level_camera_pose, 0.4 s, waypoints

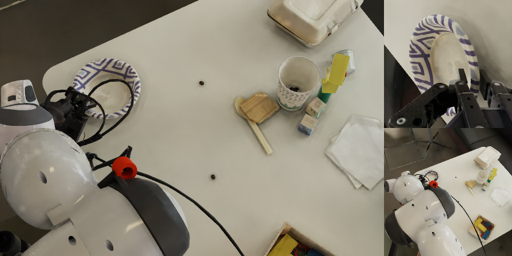R -228 1104 524, 47 69 54, -45 72 -53, 22. Camera 1131, 0 92 40, 100 0 0
R443776381547569554455572447022

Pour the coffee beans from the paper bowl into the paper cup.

R442774380547569554455572447025
